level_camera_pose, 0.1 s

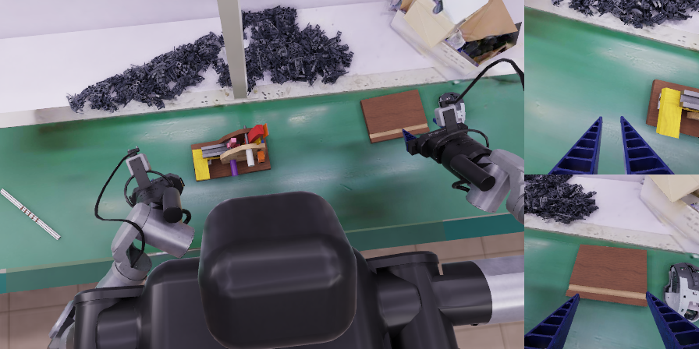R 414 1049 341, -26 68 69, 94 2 34, 88. L -261 1031 195, -24 80 55, 91 -1 41, 25. Camera 1159, 0 98 20, 100 0 0
R604762335474568569594502534088 L435758299476580555591499541025

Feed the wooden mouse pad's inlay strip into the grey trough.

R616766338482569570597501524088 L422760294476585547587498548026
